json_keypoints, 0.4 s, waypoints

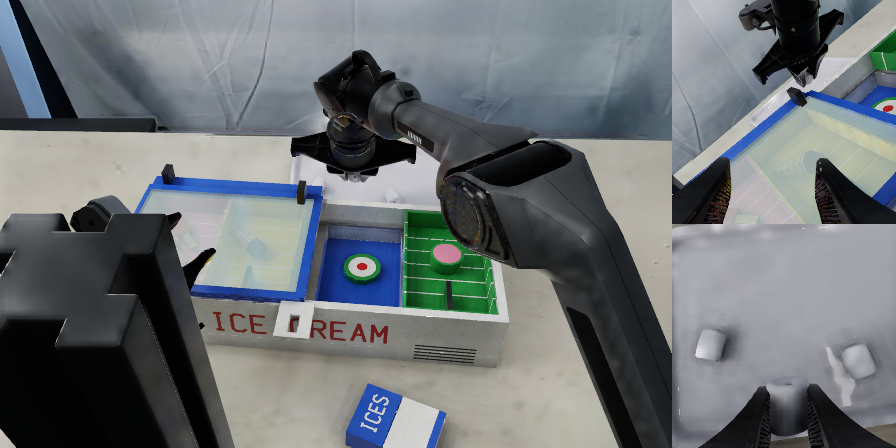R 532 -54 81, 50 -4 -87, -8 -100 0, 18. L 295 123 162, 86 -47 -18, -49 -71 -50, 45. Camera -157 -48 592, 75 2 -66, 3 -100 0
{"right": {"points": [472.2, -49.1, 185.6, 533.3, -35.1, 81.5, 530.1, -73.2, 81.5]}, "left": {"points": [191.8, 179.4, 182.9, 279.3, 99.3, 145.5, 311.5, 145.9, 178.1]}}

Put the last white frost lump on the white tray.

{"right": {"points": [486.2, -48.9, 156.4, 549.1, -44.4, 53.8, 547.6, -64.3, 54.0]}, "left": {"points": [191.8, 179.3, 182.9, 279.0, 98.8, 145.3, 311.7, 146.1, 178.4]}}
